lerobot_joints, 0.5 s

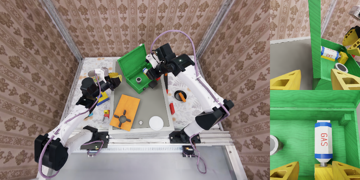R joints 31 93 105 -66 -5 -10, 333 -79 291, 45 38 -81, 68 -73 3, 40. L joints -20 57 36 21 30 -21, 308 121 297, 67 -74 -1, -69 -63 36, 36. Camera -108 3 845, 50 3 -87, 0 -100 -3
{"right_j1.pos": 31.0, "right_j2.pos": 93.0, "right_j3.pos": 105.3, "right_j4.pos": -66.4, "right_j5.pos": -4.6, "right_j6.pos": -9.8, "right_grip.pos": 43, "left_j1.pos": -20.4, "left_j2.pos": 57.4, "left_j3.pos": 36.1, "left_j4.pos": 21.4, "left_j5.pos": 30.1, "left_j6.pos": -20.7, "left_grip.pos": 39}

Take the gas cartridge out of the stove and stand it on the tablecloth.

{"right_j1.pos": 28.7, "right_j2.pos": 97.1, "right_j3.pos": 106.3, "right_j4.pos": -63.4, "right_j5.pos": -6.9, "right_j6.pos": -10.0, "right_grip.pos": 44, "left_j1.pos": -20.7, "left_j2.pos": 57.9, "left_j3.pos": 35.0, "left_j4.pos": 23.7, "left_j5.pos": 30.1, "left_j6.pos": -21.5, "left_grip.pos": 38}
